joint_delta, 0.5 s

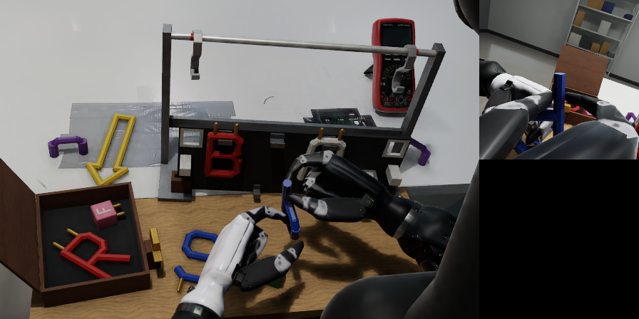R joints -21 -13 15 -11 7 5 24, 373 15 170, -19 98 3, 94 17 30, 11, tips -6 93 167, -6 131 175, -16 96 119, -34 97 119, -51 98 109. L joints -3 7 -20 -17 16 0 -4, 345 -4 114, 18 -98 -3, 94 17 29, 22, tips -14 95 169, -15 144 176, 1 103 122, 22 107 121, 38 110 118. Camera -115 202 719, 70 -17 -70, -14 -98 10

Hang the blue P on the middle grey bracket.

R500500500500500500500489t500500500i500500500 L533558549469474478503506t500501500i500499500
